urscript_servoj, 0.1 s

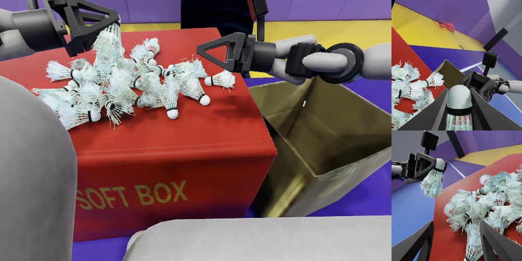R joints -85 59 -89 -112 106 -10 -44, 448 35 580, 15 99 5, 89 -11 -44, 50. L joints -57 108 -52 -125 121 17 -50, 452 204 636, 52 -85 -1, -64 -40 65, 22. Torso joints 22. Base. Camera 61 59 750, 69 -2 -72, -2 -100 0
servoj([-1.4775, 1.0212, -1.5565, -1.9505, 1.8465, -0.1663, -0.7673]) # right
rq_move(114) # right
servoj([-1.0016, 1.8830, -0.9024, -2.1896, 2.1037, 0.2930, -0.8757]) # left
rq_move(191) # left
set_torso([0.022])
set_base([0.000, 0.000, 0.0000])

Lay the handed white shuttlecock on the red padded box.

servoj([-1.5473, 0.9902, -1.5324, -1.8515, 1.7744, -0.0221, -0.7957]) # right
rq_move(109) # right
servoj([-1.0200, 1.9387, -0.8507, -2.1398, 2.1013, 0.4402, -0.7946]) # left
rq_move(197) # left
set_base([0.000, 0.000, 0.0004])
